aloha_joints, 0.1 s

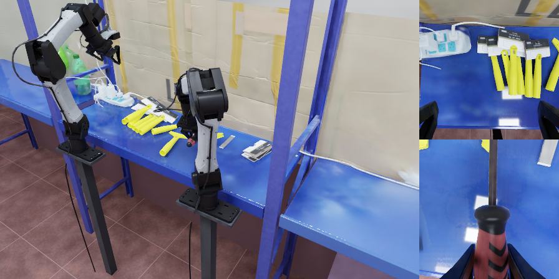R joints 47 85 59 -54 9 34, 213 -120 85, 22 1 -97, 21 -98 3, 29. L joints 13 76 98 -84 7 11, 271 350 303, 47 -2 -88, -1 -100 2, 98. Camera -661 -705 749, 73 43 -54, 51 -86 0
[0.221, 1.328, 1.709, -1.471, 0.119, 0.193, 1.00, 0.820, 1.486, 1.032, -0.948, 0.153, 0.590, 0.30]

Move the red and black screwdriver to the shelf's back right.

[0.211, 1.323, 1.702, -1.468, 0.114, 0.182, 0.99, 0.805, 1.451, 1.049, -0.953, 0.143, 0.566, 0.00]
